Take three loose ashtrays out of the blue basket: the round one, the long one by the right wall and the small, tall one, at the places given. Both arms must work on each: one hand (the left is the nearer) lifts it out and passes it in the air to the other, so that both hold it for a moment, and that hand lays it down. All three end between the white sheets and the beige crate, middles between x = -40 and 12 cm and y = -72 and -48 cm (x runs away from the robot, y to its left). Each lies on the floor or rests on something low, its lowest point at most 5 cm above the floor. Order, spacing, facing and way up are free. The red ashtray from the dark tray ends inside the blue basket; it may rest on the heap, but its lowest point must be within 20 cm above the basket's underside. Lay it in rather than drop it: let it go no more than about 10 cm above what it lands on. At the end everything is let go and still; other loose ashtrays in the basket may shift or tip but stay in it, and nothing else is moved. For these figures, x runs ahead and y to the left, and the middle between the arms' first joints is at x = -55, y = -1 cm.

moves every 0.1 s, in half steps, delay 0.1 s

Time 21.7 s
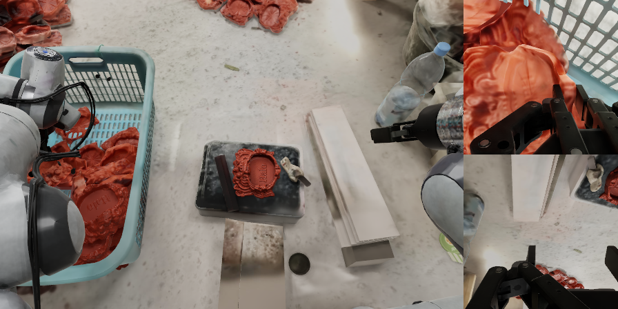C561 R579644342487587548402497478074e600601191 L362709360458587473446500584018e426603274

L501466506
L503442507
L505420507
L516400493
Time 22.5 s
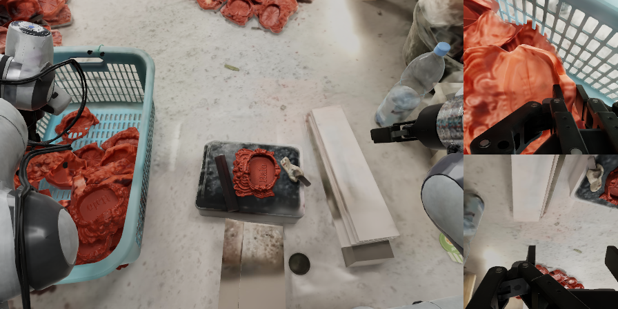C561 R579644342487587548402497478074e600601191 L364689359458586472445500584018e428597267

L580354421
R484502499500498500500 L606388427502486498490
R468504497498496500500 L625418433502466498490
R426508494497492497500 L653458447502446500490
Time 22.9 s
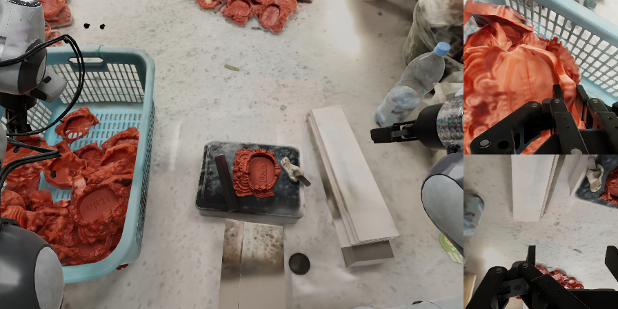C561 R579644341487587548402497478074e600601192 L375667349459586470442501582018e432587255

R388512490495488497500 L674488464502434498490
R347518488492484498500 L689506477502428498490
R325522487490482498500 L691510486503426497490
R314524489490482498500 L690510492503426497490
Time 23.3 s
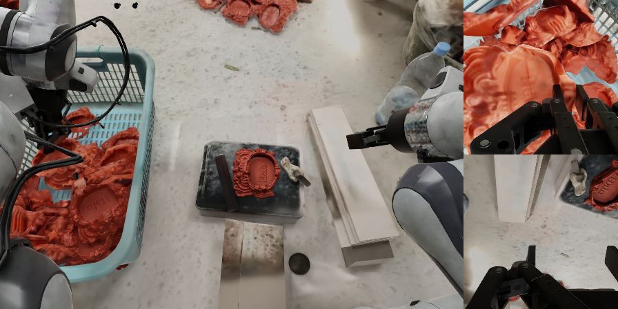C561 R564645339486588546404500471074e601600194 L400663341469586459420499560018e436585252

R309522492490482498500 L688510493503424497490
R307518495490482500500 L687510495500424498490
R306516497488482499500 L690508494500424498490
R312514498488482499500 L690508494500424498490
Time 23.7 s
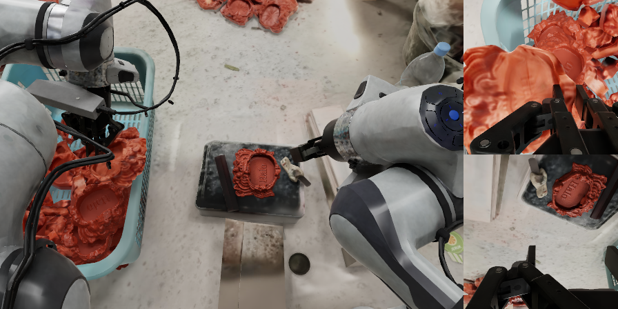C561 R538650336484590542408502461074e602593202 L428664337486586451403499526018e440585254

R320514500488482499500 L692506494501424496490
R342512501488486499500 L684504493501426496490
R363510501489488502500 L676504491501430496490
R395506504491492502500 L650506489501438496490
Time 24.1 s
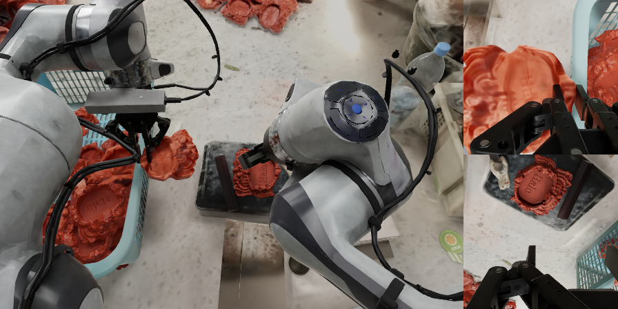C561 R514652334483592536412503452074e597584214 L455664335504586449401498489018e443586254

R421502504493496505500 L631506491503446497490
R448498503495498505500 L598504492505458497490
R467494501495500505500 L573498495505468495490
R478494499497502505500 L546496498506478493490
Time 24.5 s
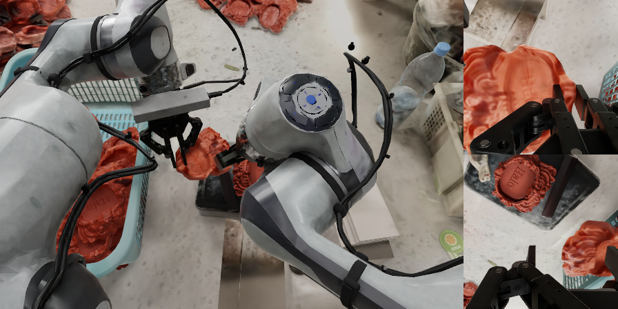C561 R505654335483593534414502449074e593580222 L473666333514586450406496467018e445585253

R482492498 L531494500506484493490
R484494497 L522496503506488493490
R484494497 L520496504506488493490
R484494497 L520496504506490493490
